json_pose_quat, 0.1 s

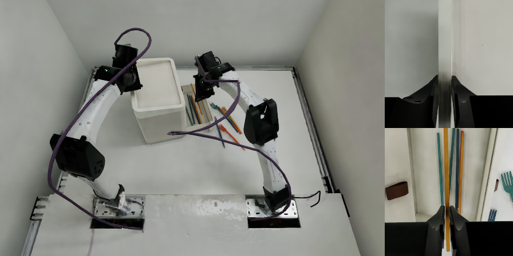R 461 -11 122, 34 37 -86, 27 -92 -29, 4. L 415 254 262, 69 18 -70, 25 -97 0, 15. Camera -175 12 950, 50 0 -87, 1 -100 0
{"right": {"position": [0.461, -0.011, 0.122], "rotation": [0.172, -0.959, -0.108, -0.198], "gripper": 0.004}, "left": {"position": [0.415, 0.254, 0.262], "rotation": [0.051, -0.915, -0.117, -0.383], "gripper": 0.015}}

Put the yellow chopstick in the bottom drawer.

{"right": {"position": [0.462, 0.013, 0.095], "rotation": [0.159, -0.962, -0.089, -0.205], "gripper": 0.000}, "left": {"position": [0.416, 0.254, 0.256], "rotation": [0.051, -0.919, -0.118, -0.372], "gripper": 0.000}}
